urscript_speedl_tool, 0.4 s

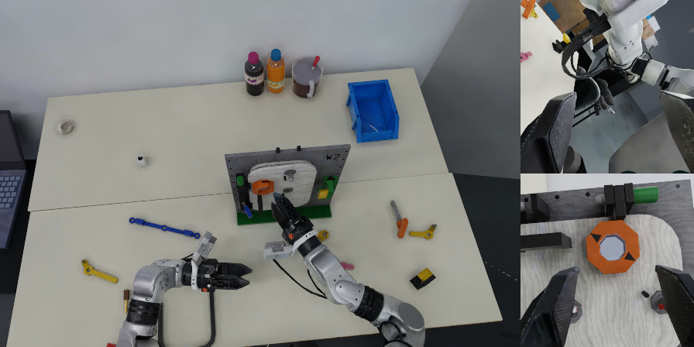R 16 793 319, -58 -6 81, 9 -100 -1, 57. L -50 838 169, 100 -2 -6, -5 -84 -54, 61. Camera 1017, -2 90 44, 100 2 0

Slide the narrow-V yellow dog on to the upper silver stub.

speedl(in_tool([-0.016, -0.023, -0.015, 0.07, -0.03, 0.13]), a=5) # right
rq_move(182) # right
speedl(in_tool([0.000, 0.000, 0.000, 0.00, 0.00, 0.00]), a=5) # left
rq_move(63) # left
